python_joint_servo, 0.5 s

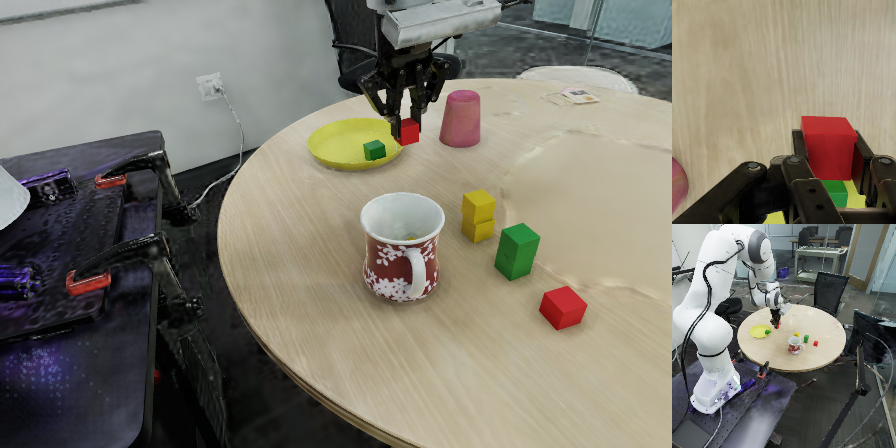R joints -9 33 12 -123 -21 156 -74, 568 41 96, 3 -2 -100, -100 -4 -3, 30. Camera 306 -496 375, 20 77 -61, 95 -31 -9
arm.servo_j([-0.163, 0.581, 0.206, -2.138, -0.372, 2.728, -1.285])
arm.gripper.move(0.030)

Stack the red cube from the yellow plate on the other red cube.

arm.servo_j([-0.348, 0.547, 0.250, -2.130, -0.306, 2.661, -1.498])
arm.gripper.move(0.000)
